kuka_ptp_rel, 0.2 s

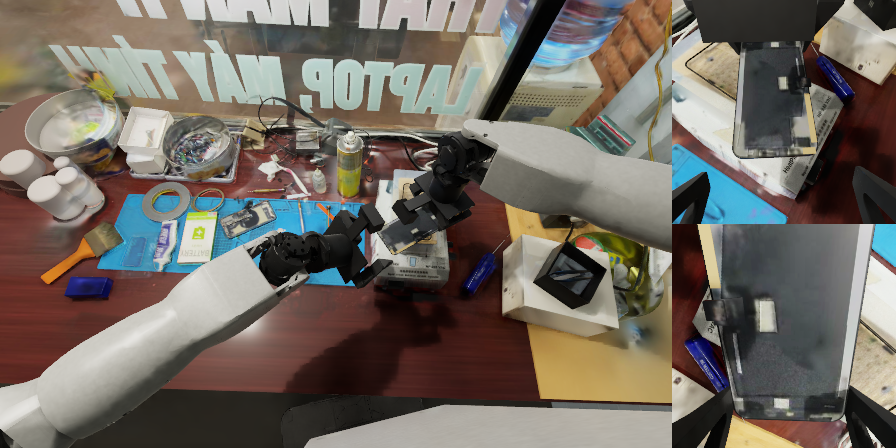R joints -42 -58 64 111 25 -33 83, 467 -225 208, -1 0 -100, 96 28 -1, 67. L joints 32 43 -67 -116 38 33 12, 418 -83 227, 21 -79 -57, -97 -26 1, 89. Torso joints -189. Base. Head -12 62. Camera 170 47 818, 46 -10 -88, -21 -98 0

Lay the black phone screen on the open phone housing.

R: PTP_REL {A1 0.00, A2 0.25, A3 0.02, A4 0.08, A5 0.38, A6 -0.68, A7 0.00}
R: GRIP(25.7)
L: GRIP(90.0)
